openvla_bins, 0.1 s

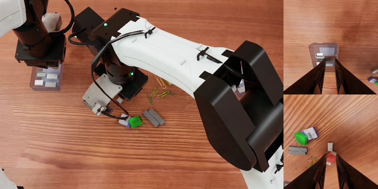R -44 -12 720, -1 35 94, -77 -61 22, 25. L -222 -74 740, -1 35 94, 100 3 0, 25. Camera 701, 1 -38 -92

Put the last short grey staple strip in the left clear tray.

128 128 128 128 128 128 65 128 128 128 128 128 128 53
